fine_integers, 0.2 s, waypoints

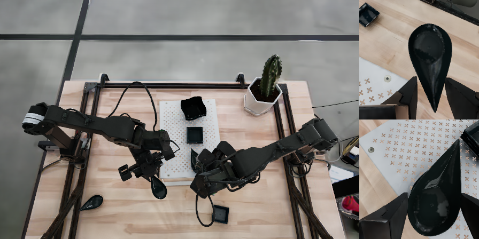R -84 -52 206, 35 43 -83, 81 -58 4, 50. L -122 118 191, -47 -26 -84, -48 88 0, 24. Camera -305 24 1040, 43 0 -90, 1 -100 0
-8390,-5169,20639,-24906,-12929,-7788,4952,-12174,11799,19144,6386,-25049,1828,2428

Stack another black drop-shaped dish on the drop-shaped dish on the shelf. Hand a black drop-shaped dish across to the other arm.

-7658,-4304,19906,-25810,-11335,-7713,3944,-11631,11215,19523,6737,-24969,1929,1746
